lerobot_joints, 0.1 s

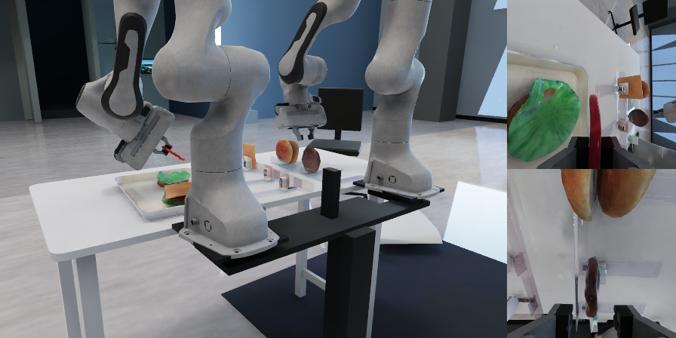R joints 13 -6 2 -160 11 131 55, 275 -210 129, -41 4 -91, -6 -100 -1, 34. L joints 4 15 7 -143 -62 117 111, 400 255 118, -7 -79 -60, -5 -60 80, 9. Camera -683 689 349, 79 -56 -25, -58 -82 0
{"right_j1.pos": 13.5, "right_j2.pos": -5.5, "right_j3.pos": 1.6, "right_j4.pos": -160.0, "right_j5.pos": 11.1, "right_j6.pos": 130.7, "right_j7.pos": 54.5, "right_grip.pos": 44, "left_j1.pos": 4.0, "left_j2.pos": 14.7, "left_j3.pos": 6.6, "left_j4.pos": -142.9, "left_j5.pos": -61.5, "left_j6.pos": 116.9, "left_j7.pos": 111.0, "left_grip.pos": 11}

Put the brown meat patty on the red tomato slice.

{"right_j1.pos": 13.6, "right_j2.pos": -5.0, "right_j3.pos": 1.7, "right_j4.pos": -160.3, "right_j5.pos": 11.4, "right_j6.pos": 131.5, "right_j7.pos": 54.4, "right_grip.pos": 44, "left_j1.pos": 4.0, "left_j2.pos": 15.3, "left_j3.pos": 6.5, "left_j4.pos": -142.8, "left_j5.pos": -62.0, "left_j6.pos": 117.2, "left_j7.pos": 111.5, "left_grip.pos": 8}
